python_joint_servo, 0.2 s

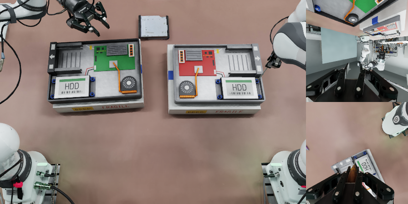R joints -6 -30 23 -152 12 124 123, 360 -412 252, 0 -1 -100, -91 41 -1, 24. L joints 31 51 -54 -93 -36 83 -61, 455 203 328, -71 -70 -4, 71 -71 -1, 40. Camera -95 19 1042, 35 0 -94, 0 -100 0
right.servo_j([-0.099, -0.531, 0.399, -2.656, 0.215, 2.157, 2.152])
right.gripper.move(0.024)
left.servo_j([0.541, 0.893, -0.949, -1.618, -0.625, 1.448, -1.062])
left.gripper.move(0.040)

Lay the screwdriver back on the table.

right.servo_j([-0.100, -0.517, 0.401, -2.655, 0.215, 2.165, 2.149])
right.gripper.move(0.000)
left.gripper.move(0.039)
